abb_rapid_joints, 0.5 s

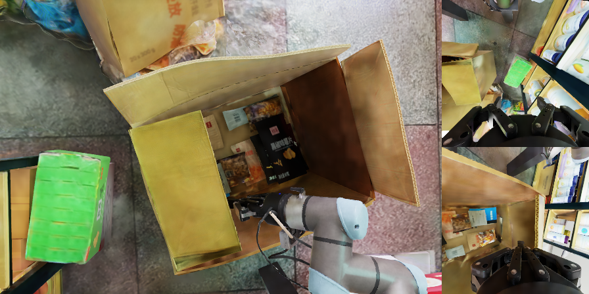R joints 57 -89 127 -115 -47 -30, 478 -181 546, 22 67 -71, 5 72 69, 0. L joints 73 -125 112 -102 -81 -15, 373 313 822, 45 2 -89, 0 100 2, 87. Camera 662 -153 1352, -5 -6 -100, -35 -93 8
T_ROB_R: MoveAbsJ [57.4,-88.5,127.4,-115.2,-47.4,-29.8], vmax, fine, tool0;
T_ROB_R: g_MoveTo 0.3;
T_ROB_L: MoveAbsJ [72.6,-125.4,112.5,-102.1,-81.2,-15.4], vmax, fine, tool0;
T_ROB_L: g_MoveTo 87.2;

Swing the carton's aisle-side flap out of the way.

T_ROB_R: MoveAbsJ [68.3,-95.6,117.7,-106.9,-52.6,-17.1], vmax, fine, tool0;
T_ROB_R: g_MoveTo 0.0;
